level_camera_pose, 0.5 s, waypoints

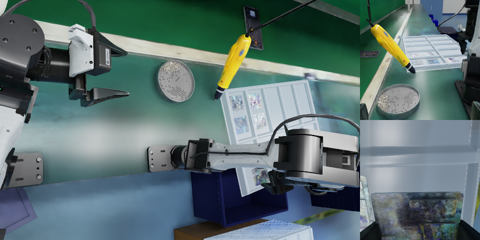R 730 649 -22, 9 100 -2, 23 -4 -97, 57. L 164 479 179, 100 1 8, 8 -1 -100, 78. Camera 702, 52 84 18, 85 -53 0
R683662245509600498523496403057 L541620295600501508508499400078

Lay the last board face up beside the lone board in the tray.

R682667245502600500524499403051
